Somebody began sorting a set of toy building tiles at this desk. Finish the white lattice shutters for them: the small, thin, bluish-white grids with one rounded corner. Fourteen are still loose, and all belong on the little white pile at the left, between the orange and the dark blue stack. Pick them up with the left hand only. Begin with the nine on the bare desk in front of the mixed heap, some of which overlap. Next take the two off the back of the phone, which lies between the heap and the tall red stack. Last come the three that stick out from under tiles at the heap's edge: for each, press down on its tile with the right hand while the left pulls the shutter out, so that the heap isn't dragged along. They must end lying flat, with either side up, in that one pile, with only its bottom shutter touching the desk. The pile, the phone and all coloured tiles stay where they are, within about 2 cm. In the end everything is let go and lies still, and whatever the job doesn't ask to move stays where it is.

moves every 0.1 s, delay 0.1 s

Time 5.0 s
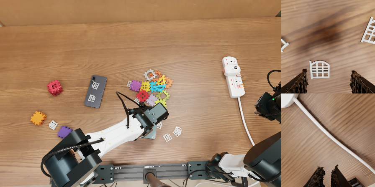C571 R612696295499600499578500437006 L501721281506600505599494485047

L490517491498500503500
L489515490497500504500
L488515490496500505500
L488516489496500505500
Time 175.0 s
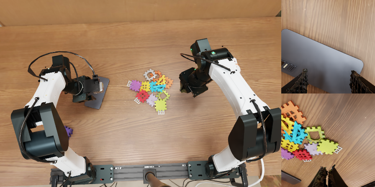C571 R538696319471595493550509414000 L447713321542590508511504401046

R456498518498511507500 L546498517500521486500
R456498518498510507500 L546498517499521487500
R455498518498510507500 L546499516499520487500
R455498518498509507500 L546499517500519487500
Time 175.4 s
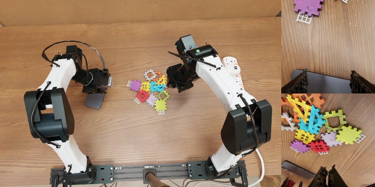C571 R524696324465593495542511410000 L459712329553585496490502401046

R456498517498509507500 L545502516499518488500
R456499517498509507500 L545505515498517489500
R456500517498508506500 L543511514498515490500
R455501516498508506500 L541516513498514490500
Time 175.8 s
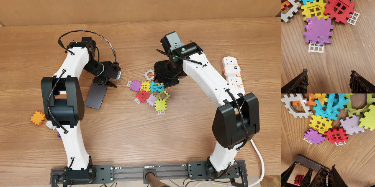C571 R511696329459591498535513407000 L472714336559579485472503404046

R458510515498507506500 L533519508497511492500
R462518513498506505500 L526521504498508494500
R470528510497505503500 L517517499498505495500
R475534508498505503500 L511512498498503496500
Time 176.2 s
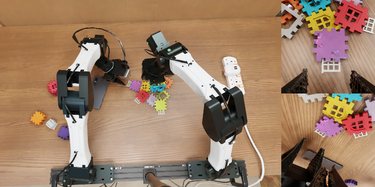C571 R499700334455589501529515406000 L480720340561576478462503407046

R483524505498503502500 L509507498499502497500
R491528498496502500500 L508504498
R494532496495502499500 L508502497
R494536495496501499500 L508502496
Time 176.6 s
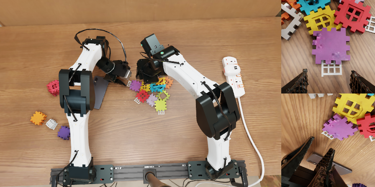C571 R493706337452588504526518405000 L481722340562575476461503408046

R495532493495501499500 L507502497
R497528492495500499500 L507503497
R497524494496500499500 L504503497
R498523494497500499500 L502501498
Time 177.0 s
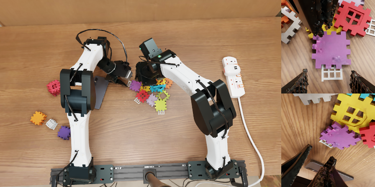C571 R492712337452588504525517405000 L482723340563574475461503408046

R498523493496500499500
R498523492496500499500
R498523493496500499500
R499523492496500499500
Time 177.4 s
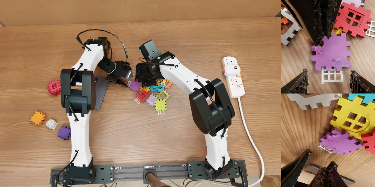C571 R492715338452587504524518405000 L483723340563573475460503408046

R499521492496499499500
R499518492496499499500
R498515493497499499500
R498513493497499499500
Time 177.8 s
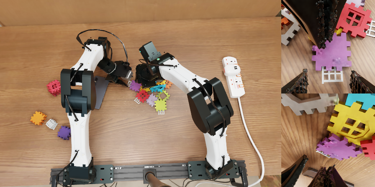C571 R492717338452588503524517404000 L483723340563573475460503408046

R498513493497499499500
R499512493497500499500
R499507496
R500502498
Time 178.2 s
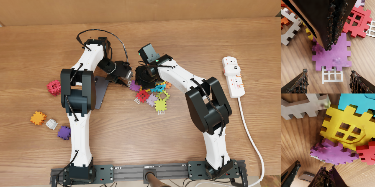C571 R492720336453588501525515404000 L483723340563573475460503408046

hold
hold
hold
hold
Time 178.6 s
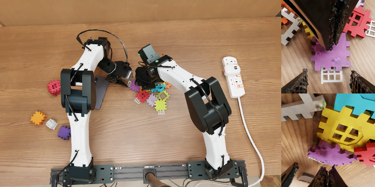C571 R492721336453588501525514404000 L483723340563573475460503408046

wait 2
R501503501499498500500 L500503500499498500500
R502507501 L500506500498497500500
R503510501498497499500 L500507499497497500500
R504510502498496499500 L501507500497496500500
R503507504499497499500 L501507499496496500500
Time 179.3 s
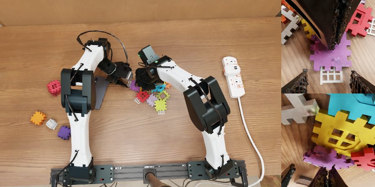C571 R492723334454589498526511404000 L483724340563574476461503408046

R501503506501497500500 L500507497495497501500
R501505506 L500508497495498500500
R502508505500498498500 L500511497495498500500
R503508505 L500511498496498500500
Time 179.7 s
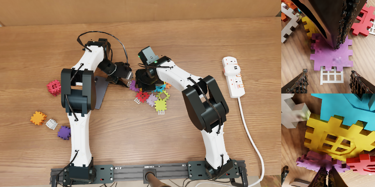C571 R492724334453588496528510405000 L483725340563574476462502408046

R503508505 L500508499496498500500
R504508505 L500506498496498500500
R504507505 L500506499497498500500
R505508505 L500505500497498500500
R505507505 L500505499497498500500
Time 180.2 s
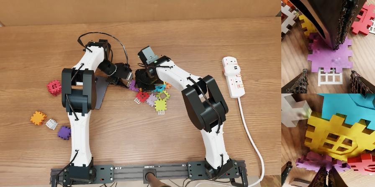C571 R491725334453588495529510405000 L483726339563573475462501407046

R504507504 L500504500
R505506503
R506505503
R506505503
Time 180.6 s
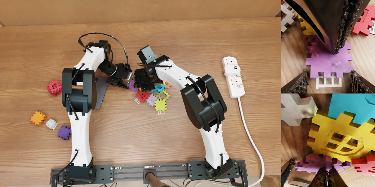C571 R491725334452588494530510405000 L483727339564573474463499407046

R506505503500502498500
R506505503
R506505502500502497500
R506505502
R506505502
R506505502
R506504502
R506505502
R506505502
R506505502 L500501501500500501477
R506505502 L500501500500500501477
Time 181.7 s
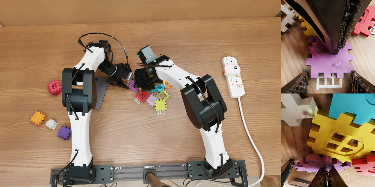C571 R491725334453588494530510405000 L483727339564572474464499407041

R505505501 L499501499500500501488
R503502500 L499501498
R504502500 L499501498
R503502500 L499501497
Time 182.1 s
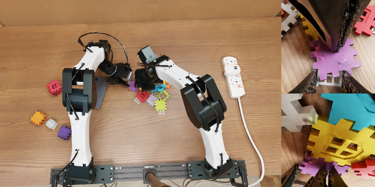C571 R491726334453588494530510405000 L483727339564572475464499407028

R503502500 L499501498500501501506
R503502500 L499501497
R503502500 L499501498
R503502500 L499501498
R503502500 L499501498
R503502500 L499501498
R503502500 L499501498
R503502500 L499501498
R503502500 L499501498
R503502500 L499501498
R503502500 L500501498
R503502500 L500500498
R503502500 L500500498
R503502500 L497500499
R503502500 L494500500
R503502500 L490500502
R503502500 L487500504
R503502500 L484500506
R503502500 L481501509
R503502500 L479501511
R503502500 L479501513
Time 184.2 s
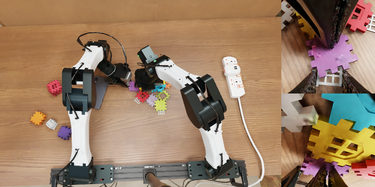C571 R491726334454588495530510405000 L481727339564572472462498408028

R503502500 L482493512
R503502500 L486486511503498501500
R502495501501501500500 L484473508503497500500
R501489502502501501500 L483460506503496500500
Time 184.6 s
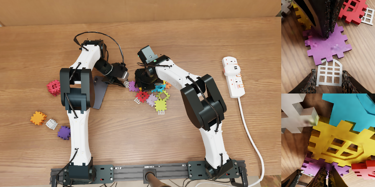C571 R491726335454589495530510405000 L478727338563572470462495408028

R499481504504501502500 L478451503505493499500
R498473505505501503500 L477443503509491498500
R497465506507500504500 L474444497510488497500
R496458507508500506500 L471453493508486497500
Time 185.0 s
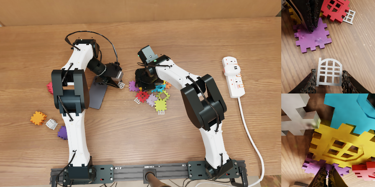C571 R492726335455589496530511405000 L471720335562573472467492406028

R493452507509500507500 L469466488506483497500
R489447504509499509500 L468474486505482497500
R485448501507498511500 L468477485504480496500
R484452498506497511500 L468477486505479496500
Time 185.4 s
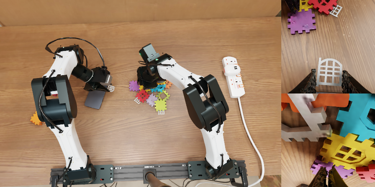C571 R495724338458591501528514405000 L460715327565574483481494402028

R484458497504497511500 L468477486505478496500
R484460496504497511500 L469476487505478496500
R484460496504497511500 L469477488506477496500
R484460496504497511500 L469478488506477496500
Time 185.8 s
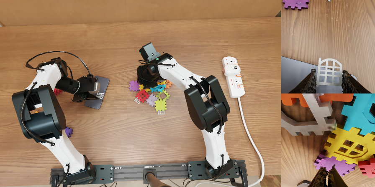C571 R495722338457590502528515405000 L448714318566575496501494400028

R485462497504497510500 L469479487506476496500
R486470497503497509500 L469479488506476496500
R490482497501498506500 L468480488506476496500
R494493497499499503500 L468480488506476497500
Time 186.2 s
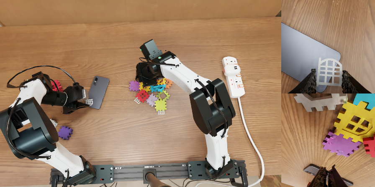C571 R492714339451587505527521406000 L437713309565575512524494403028

R497499498 L467481488507476497500
L467481488507477498500
L466482488507477498500
L465482488508478498500
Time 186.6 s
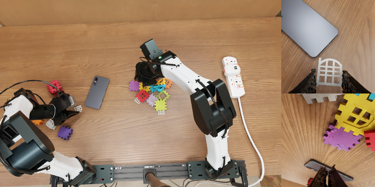C571 R492713338449586504527521406000 L427713301560576527547494412028

L464483487508478499500
L464483487508479500500
L464483487508480500500
L463483487508481501500
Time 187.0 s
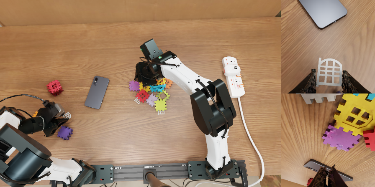C571 R492713338450586504527520406000 L416713293553575539566493425028

L463484486508482501500
L463484486508483502500
L474484493508489502500
R500500502 L476487495508491502500
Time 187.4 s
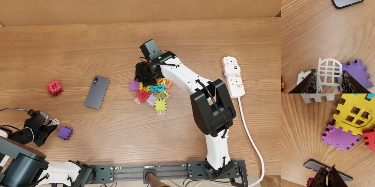C571 R491713338450586504527520406000 L405712285543575549579494440028

R500500502 L476488496508492502500
R500500502 L473489495507492502500
R500500502 L477490499507494502500
L478490502507495503500
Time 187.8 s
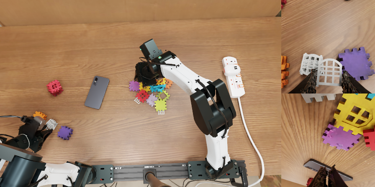C571 R491712338450586504527520406000 L401713281540575553584494446028

L478491503507495504500
L477492503507496504500
L478492503507496504500
L477491504507496505500
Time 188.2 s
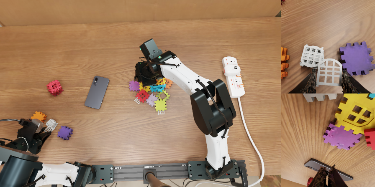C571 R491712338449586504527521406000 L399715279539574554585492449028

L478492505507497505500
L480494506507497505500
L481493506507497505500
L483490506507497504500
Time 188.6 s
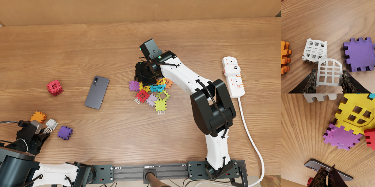C571 R491712338450586504527521406000 L398716278538575555586493450028

L485489506506498503500
L486489507506498503500
L484489508507498504500
L484488508507498504500
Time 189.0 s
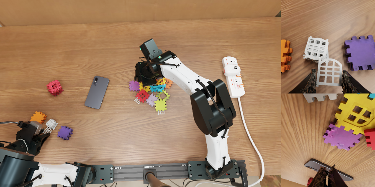C571 R491712338450586504527521406000 L397717278537575555586494450028

L487489507506498503500
L492492505504499502500
L496496503503499501500
L498497502
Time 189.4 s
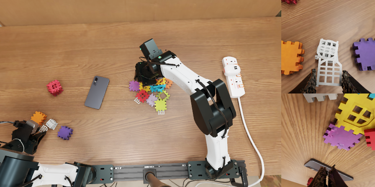C571 R491712338450586504527521406000 L394715279535573559587498451028

hold
hold
hold
hold
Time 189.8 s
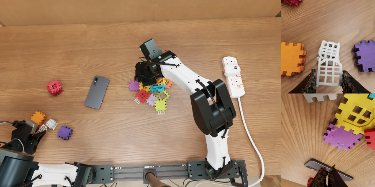C571 R491712338450586504527521406000 L394714280534572560587499452028

L504501507
L507502513
L510502512
L516502513498500497500
L518502511498499497500
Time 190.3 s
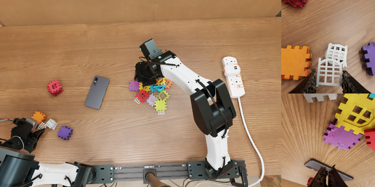C571 R491712338450586504527521406000 L392715283532573561587502451028

L518502510498499496500
L518502508498498496500
L516502507499499496500
L515504504499499496500
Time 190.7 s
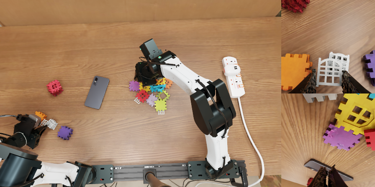C571 R491712338450586504527520406000 L394715286532573560587502451028

L513507501499499497500
L513509500498499497500
L514508499498500496500
L514506499498500496500
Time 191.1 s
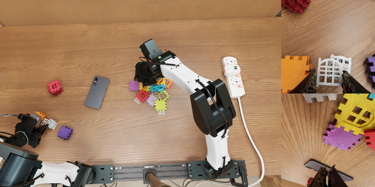C571 R491713338450586504527520406000 L394716287531573561588503452028

L514506499498500496500
L514505499498500496500
L514505499498500496500
L514505499498500496500
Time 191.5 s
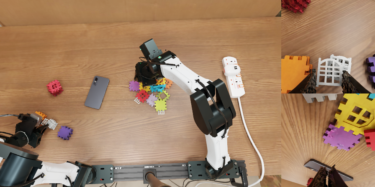C571 R491713338450586504527520406000 L395717287531573561588503452027

L510503499498500497500
L504501500
hold
hold
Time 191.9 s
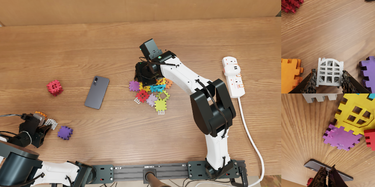C571 R491713338450586504527520406000 L397718287533573560588499452027

hold
hold
hold
L500499499500501500520
L500500499500500500520
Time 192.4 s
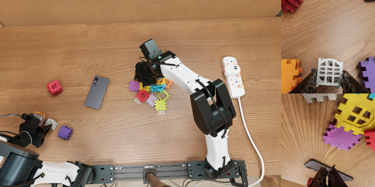C571 R491713338450586504527520406000 L397718287534573560588499452032

L499500500500500501511
hold
hold
hold
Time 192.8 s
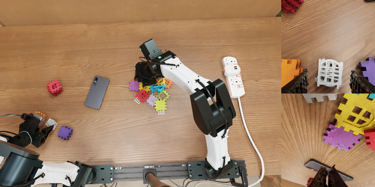C571 R491713338450586504527520406000 L397718287533573560588499452046

L499496500501501502500
L497492501502500504500
L495488502502500506500
L496487501503500506500
L507488504502501503500
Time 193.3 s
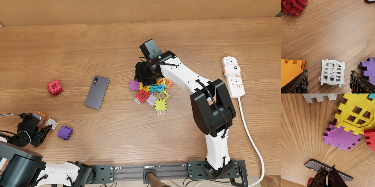C571 R491713338450586504527520406000 L396715287530573561588504452046

L518490506
L530494509501502499500
L534496511
L537498511501500497500
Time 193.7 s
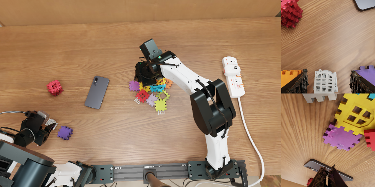C571 R491713338450586504527520406000 L403712289529574561586508449046

L538499512501499495500
L538499512501499494500
L539499512501499494500
R502500496499496499500 L540498512501499494500
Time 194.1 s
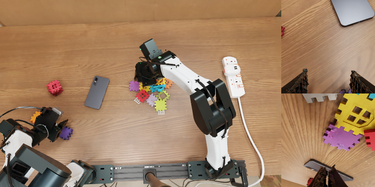C571 R491713338450586504527520406000 L416712293531573561584509446046

R505500492498492498500 L540499512500499493500
R506500488497486497500 L539499511499499492500
R506499486497482497500 L539500510499498492500
R505498487498479497500 L538501510498498493500
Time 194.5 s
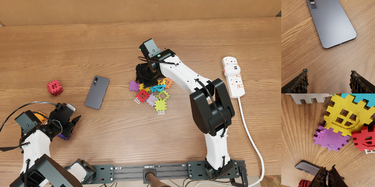C571 R493713334454589496536514408000 L429711298535570562581510443046

R504498489498478498500 L538502509497498493500
R504499490499477498500 L537503509496497493500
R505501490499477498500 L536504508496497494500
R507507488499477497500 L535504509496496494500
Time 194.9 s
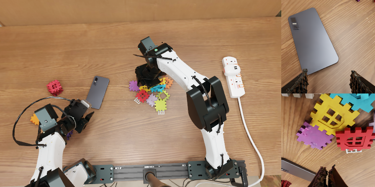C571 R496713330462591482556507417000 L443710302540568562579509439046

R507512487499478497500 L534505509496496495500
R507519489500482497500 L533505509495496495500
R506523492500486498500 L533505509495496495500
R505520494500491498500 L532505509495495496500
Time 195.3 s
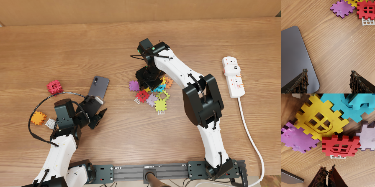C571 R498717327469592474571503429000 L457710306545565561576507436046

R504518494499495499500 L532509509494495496500
R503513494 L531511509494495497500
R504510492 L531511510494495498500
R504510490497499498500 L531510511495495498500
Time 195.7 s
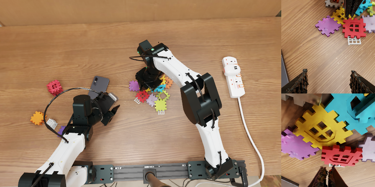C571 R498719328471592474574505433000 L471710309549563560574505433046

R504509490497499498500 L530507514497495499500
R504509490497499498500 L530506518498495499500
R504509490497499498500 L531505522499496499500
R503507493 L520501521500495499500
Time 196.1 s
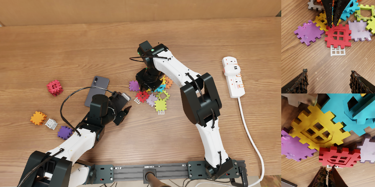C571 R499721327471592473574504433000 L483714310551565556573501432046

R501503496 L517504520501495499500
R500502497 L517505519502496499500
R500501498 L518508518501497500500
L512506516500497500500
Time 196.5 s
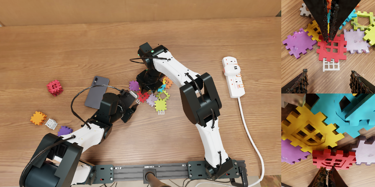C571 R500722325473592472575502434000 L490717313552564556573500432046

L509505516501496500500
L508505515502497500500
L508506514502497500500
L506506513501497500500
